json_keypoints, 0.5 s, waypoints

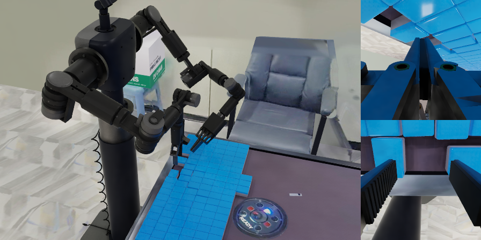R 351 -84 67, -1 0 -100, 4 -100 0, 54. L 400 -1 73, -44 -65 -62, 82 -57 0, 0. Camera 872 -1473 1293, -28 78 -56, 94 34 0
{"right": {"points": [351.6, -83.4, 186.5, 349.5, -46.9, 66.4, 352.4, -120.5, 66.6]}, "left": {"points": [453.2, 77.2, 146.9, 408.1, -6.5, 73.0, 391.6, 4.8, 73.0]}}

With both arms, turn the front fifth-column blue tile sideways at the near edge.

{"right": {"points": [349.3, -62.7, 176.7, 346.9, -24.7, 56.8, 350.5, -99.7, 56.5]}, "left": {"points": [453.0, 75.2, 141.4, 408.1, -8.9, 67.8, 391.7, 2.4, 67.6]}}
